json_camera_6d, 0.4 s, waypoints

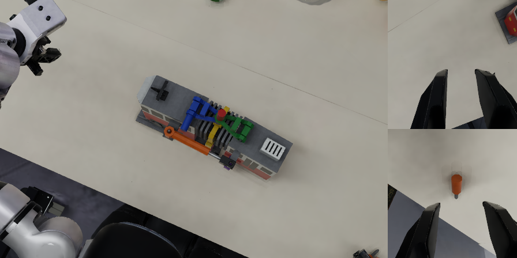R 345 271 845, 31 8 95, -57 -79 25, 42. L -254 -145 759, 27 -12 96, 63 78 -8, 27. Camera 946, 0 -25 -97
{"right": {"position": [0.345, 0.271, 0.845], "rotation": [-0.765, 0.612, 0.199, -0.566, -0.787, 0.246], "gripper": 0.042}, "left": {"position": [-0.254, -0.145, 0.759], "rotation": [0.732, -0.619, -0.285, 0.626, 0.776, -0.079], "gripper": 0.027}}

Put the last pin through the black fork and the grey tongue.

{"right": {"position": [0.344, 0.276, 0.848], "rotation": [-0.764, 0.618, 0.186, -0.570, -0.781, 0.256], "gripper": 0.042}, "left": {"position": [-0.264, -0.096, 0.738], "rotation": [0.594, -0.529, -0.606, 0.527, 0.825, -0.204], "gripper": 0.026}}
